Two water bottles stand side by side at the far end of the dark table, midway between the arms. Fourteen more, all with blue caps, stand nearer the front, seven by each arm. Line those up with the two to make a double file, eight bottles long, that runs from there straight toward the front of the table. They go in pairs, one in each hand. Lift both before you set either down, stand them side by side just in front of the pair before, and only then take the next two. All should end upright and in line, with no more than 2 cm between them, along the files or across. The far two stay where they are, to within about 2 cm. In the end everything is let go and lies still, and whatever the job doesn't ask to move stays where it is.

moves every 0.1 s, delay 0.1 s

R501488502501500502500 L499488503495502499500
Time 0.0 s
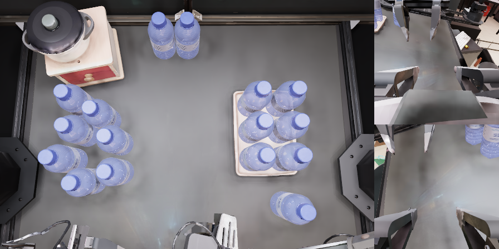C579 R498649214425566497483476404056 L470643209590538480512523597057

R502475505502499504500 L498475506490504498500
R504455509502499507500 L498460512488506496500
R506442510502499509500 L497453516487507495500
R507441512501500509500 L495455521491505494500
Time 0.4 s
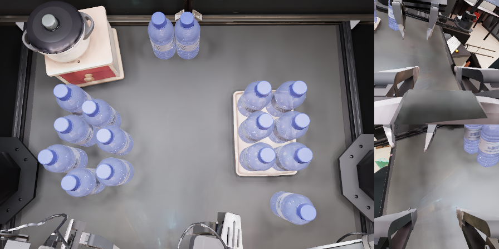C579 R500638217421562498486479403056 L468631211589532468518538591057

R508446514501500508500 L493460525495503495500
R511457518501501506500 L491470529498500496500
R513463524501503505500 L491477534501498497500
R514474528502504503500 L489487538504495499500
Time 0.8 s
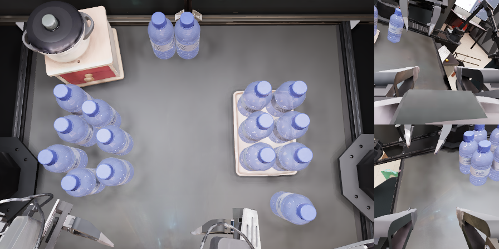C579 R504622222417556499488480403056 L465619220590525465522543588057

R514482528502503501500 L489493541506493501500
R513488526502503500500 L490497537506493502500
R516493530502504499500 L490499538507492503500
R519496533503505498500 L489501540508490504500
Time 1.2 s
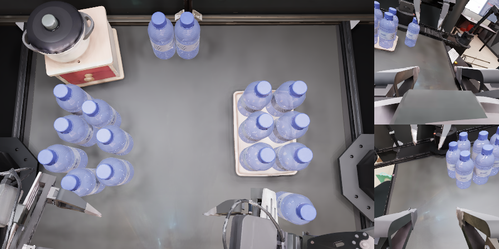C579 R509618231417556503485484402056 L461617234592529475513538592057

R519498536503505498500 L489502540509490505500
R520499537503506497500 L490502538509489506500
R521500537503506497500 L491501535508489507500
R521500537503506497500 L492498535509489506500
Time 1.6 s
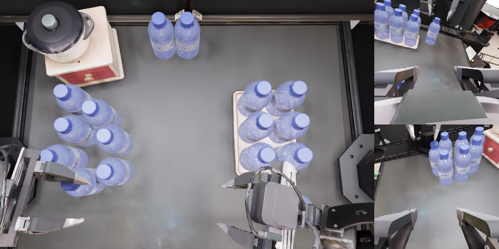C579 R517617244419558511479489403056 L457620247592538489499530595057

R521500537502506497500 L493494534508490506500
R521501537502507496500 L494492533507490506500
R521500537501508496500 L494492532506489507500
R521501537501508496500 L494492530506490508500
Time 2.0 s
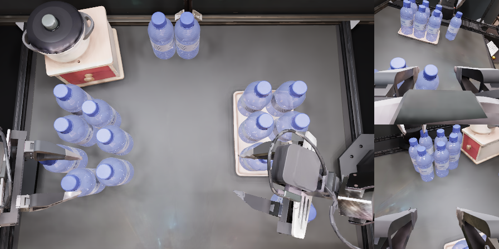C579 R525617256423561519471493404056 L453621258588547504484521597057

R521501537501508496500 L495491529506491508500
R521502537501508496500 L495491530505490508500
R521502536500509496500 L495493529505491509500
R521502537500509496500 L495495527504491510500
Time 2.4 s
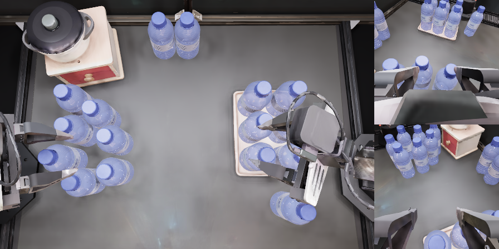C579 R533617269428564527462497407056 L450620267581556516472513595057

R521502537500509496500 L496495527504491511500
R521503537499510496500 L497496527504491512500
R519504536499510495500 L497497527503491512500
R516505532499509495500 L498497524502492511500
